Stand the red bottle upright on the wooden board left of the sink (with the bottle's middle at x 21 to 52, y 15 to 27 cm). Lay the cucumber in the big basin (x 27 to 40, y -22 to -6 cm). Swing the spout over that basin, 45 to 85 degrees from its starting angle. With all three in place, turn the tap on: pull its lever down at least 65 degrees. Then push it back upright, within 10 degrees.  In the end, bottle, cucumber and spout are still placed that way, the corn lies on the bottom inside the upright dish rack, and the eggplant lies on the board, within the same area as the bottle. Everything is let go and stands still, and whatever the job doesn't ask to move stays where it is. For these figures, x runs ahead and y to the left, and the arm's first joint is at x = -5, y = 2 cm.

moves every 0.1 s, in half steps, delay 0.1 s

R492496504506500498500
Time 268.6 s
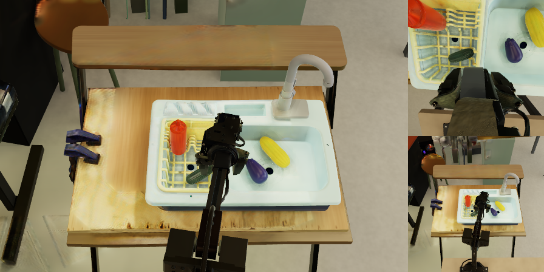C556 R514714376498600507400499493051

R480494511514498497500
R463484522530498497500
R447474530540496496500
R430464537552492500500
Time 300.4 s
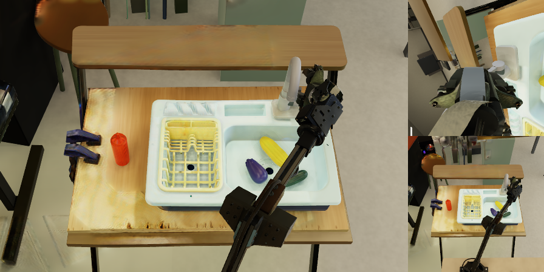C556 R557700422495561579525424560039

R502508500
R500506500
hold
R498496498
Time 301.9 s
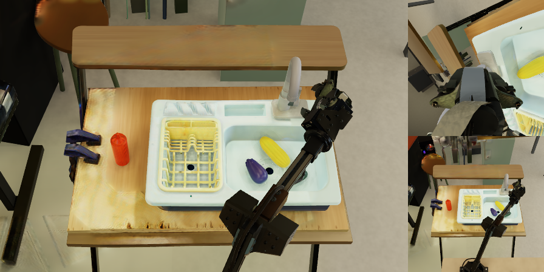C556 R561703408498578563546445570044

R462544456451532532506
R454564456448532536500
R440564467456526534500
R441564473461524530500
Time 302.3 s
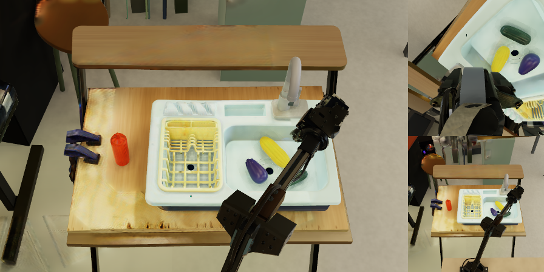C556 R554711399489593536573483566049

R449560480469516525500
R460552492481510521500
R472540499491504512500
R484530503496500506500
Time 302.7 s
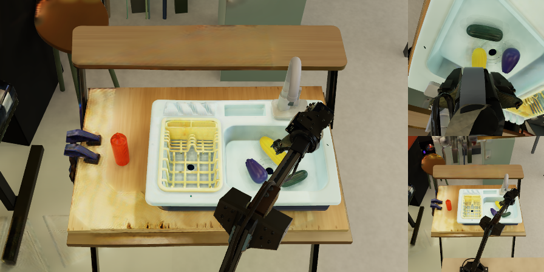C556 R547721396480595522580503560049

R488514507
R492510504
R492506506
R494506506
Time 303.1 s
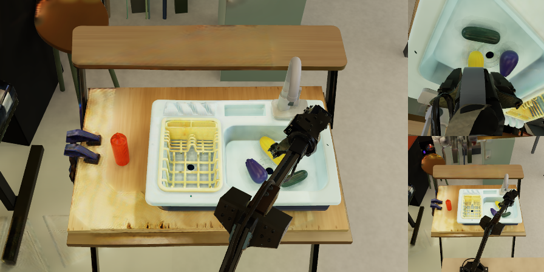C556 R547722396479596521580504560049

R492504506
R494504506
R492504504
R496502502
hold
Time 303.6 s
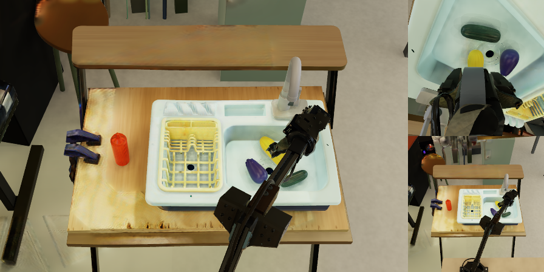C556 R546723397478595522580505560049

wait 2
R498508502
R496516504500498500500
R492532506
R490542510
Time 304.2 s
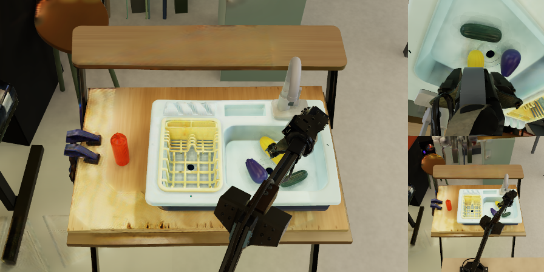C556 R545726398479595522580504559049

R490542508
R490538506
R492522504
R496514502
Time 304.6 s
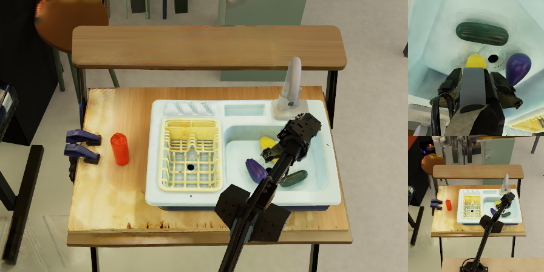C556 R544733399478595521581505559049

R498506502502498498460
R500502500502498498460
R500498500500498498465
R498500500500496498469
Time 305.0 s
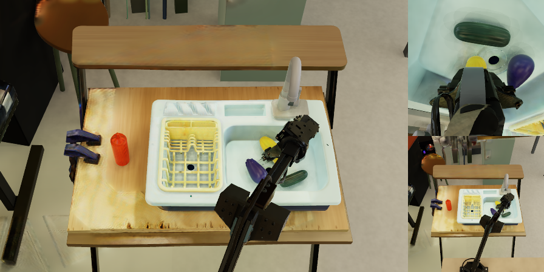C556 R544734400478595522581505559031

R498498500500496500469
R500498500502498500469
hold
hold
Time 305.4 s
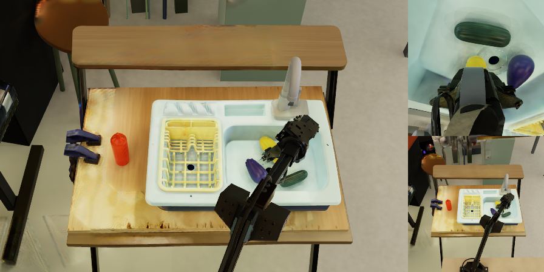C556 R544734400479595522580504559031

R510480498500500498490
R520462493502504496490
R523438485
R527418481
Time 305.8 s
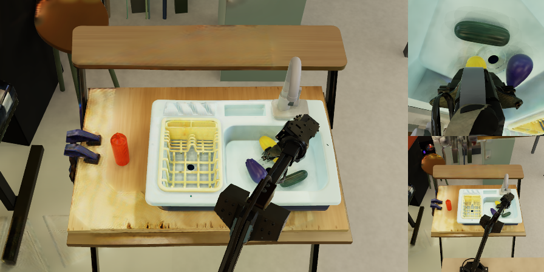C556 R543731399477595521579505561031

R529408479
R531410477
R527434479
R523454483500504496490
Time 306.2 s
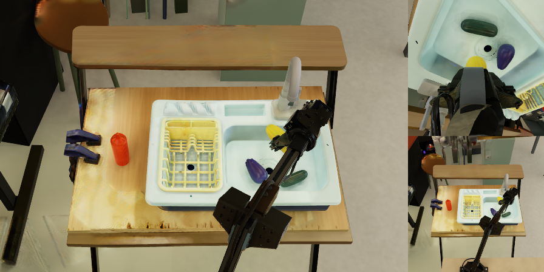C556 R546715396478595524579503561031

R517476487
R514484491
R512490491
R512492491
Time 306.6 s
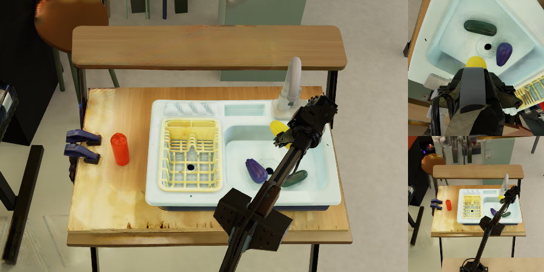C556 R547713396478595523579503562031

R512492491
R512492491
R510492494
R506494496
R502496498
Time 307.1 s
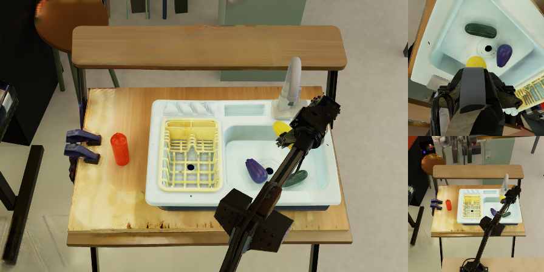C556 R548712395479595523580503560031

hold
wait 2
R482504497498496500490
R462510496498492500490
R431504489498488498490
